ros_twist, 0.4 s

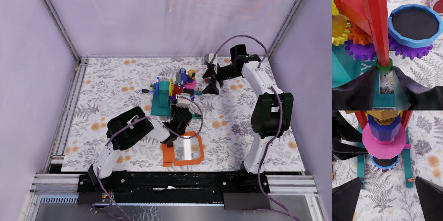R 415 -144 188, 12 86 -50, 99 -11 5, 83. L 377 -37 71, 98 -8 -17, -9 -100 -5, 22. Camera -194 15 965, 51 2 -86, 1 -100 -1

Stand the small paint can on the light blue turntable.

right_twist: {linear: {x: 0.000, y: -0.014, z: 0.002}, angular: {x: 0.00, y: 0.00, z: 0.00}}
right_gripper: {position: 0.084}
left_twist: {linear: {x: 0.000, y: 0.000, z: 0.000}, angular: {x: 0.00, y: 0.00, z: 0.00}}
left_gripper: {position: 0.000}
